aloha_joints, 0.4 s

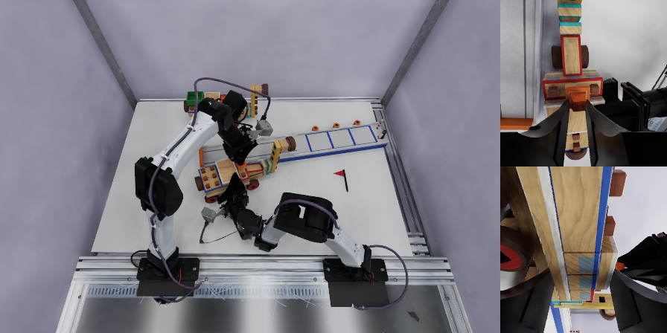R joints 73 129 51 79 47 -91, 275 90 107, 89 45 1, -1 -1 100, 64. L joints -31 112 111 -75 21 36, 322 66 177, 2 -43 -90, -93 -33 14, 19. Camera -173 15 960, 51 2 -86, 1 -100 -2
[-0.536, 1.958, 1.935, -1.308, 0.368, 0.628, 0.23, 1.270, 2.249, 0.888, 1.373, 0.813, -1.593, 0.76]

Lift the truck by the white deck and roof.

[-0.527, 1.949, 1.903, -1.279, 0.375, 0.636, 0.00, 1.267, 2.249, 0.888, 1.370, 0.817, -1.594, 0.27]
